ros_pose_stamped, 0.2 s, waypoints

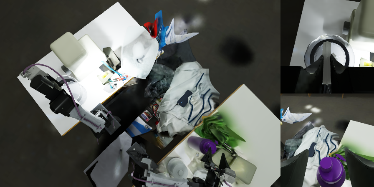R 325 -361 377, 92 39 -7, 39 -92 -3, 65. L -36 443 429, -13 82 -55, 99 13 -5, 10. Camera 153 -1 1256, 12 12 -99, 72 -69 0
right_pose: {position: {x: 0.3248, y: -0.3606, z: 0.3773}, orientation: {x: -0.720, y: -0.134, z: -0.666, w: 0.146}}
right_gripper: {position: 0.0649}
left_pose: {position: {x: -0.0359, y: 0.4426, z: 0.4294}, orientation: {x: -0.590, y: -0.653, z: -0.297, w: 0.369}}
left_gripper: {position: 0.0100}

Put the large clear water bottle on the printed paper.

right_pose: {position: {x: 0.3254, y: -0.3607, z: 0.3779}, orientation: {x: -0.721, y: -0.130, z: -0.666, w: 0.142}}
right_gripper: {position: 0.0657}
left_pose: {position: {x: 0.0211, y: 0.4241, z: 0.4613}, orientation: {x: -0.629, y: -0.571, z: -0.389, w: 0.357}}
left_gripper: {position: 0.0000}
